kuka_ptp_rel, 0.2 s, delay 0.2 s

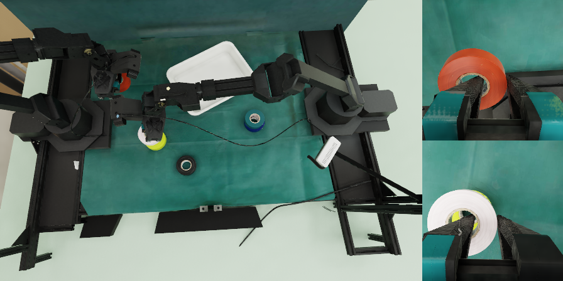R joints 4 54 -54 1 65 -3, -47 189 90, -5 40 -91, 99 11 0, 25. L joints 26 -25 48 0 66 30, 89 287 120, -1 1 -100, -100 7 1, 25. Camera -315 -11 807, 28 -1 -96, -6 -100 -1

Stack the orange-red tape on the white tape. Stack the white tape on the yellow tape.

R: PTP_REL {A1 0.02, A2 0.06, A3 0.98, A4 0.01, A5 -1.15, A6 0.01}
R: GRIP(0.0)
L: GRIP(0.0)
